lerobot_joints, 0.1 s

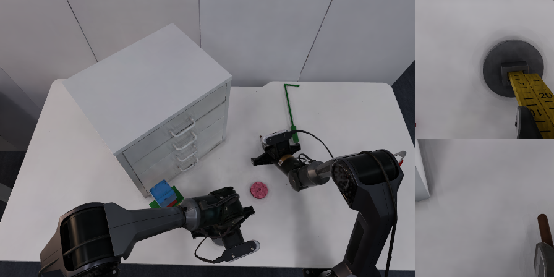R joints 13 119 -40 -5 -40 -2, 422 -190 54, 76 27 -59, 34 -94 0, 6. L joints -69 111 -74 2 57 90, 136 -28 119, 1 -1 -100, -35 94 -1, 30. Camera -11 6 892, 48 0 -88, -1 -100 -1
{"right_j1.pos": 13.0, "right_j2.pos": 118.9, "right_j3.pos": -39.6, "right_j4.pos": -4.6, "right_j5.pos": -40.4, "right_j6.pos": -2.4, "right_grip.pos": 6, "left_j1.pos": -68.8, "left_j2.pos": 111.0, "left_j3.pos": -74.0, "left_j4.pos": 2.0, "left_j5.pos": 57.1, "left_j6.pos": 89.7, "left_grip.pos": 30}

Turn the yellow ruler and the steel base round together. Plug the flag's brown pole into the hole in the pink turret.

{"right_j1.pos": 13.0, "right_j2.pos": 118.9, "right_j3.pos": -39.6, "right_j4.pos": -4.6, "right_j5.pos": -40.5, "right_j6.pos": -2.4, "right_grip.pos": 0, "left_j1.pos": -69.0, "left_j2.pos": 110.3, "left_j3.pos": -72.5, "left_j4.pos": 1.9, "left_j5.pos": 56.6, "left_j6.pos": 90.2, "left_grip.pos": 22}
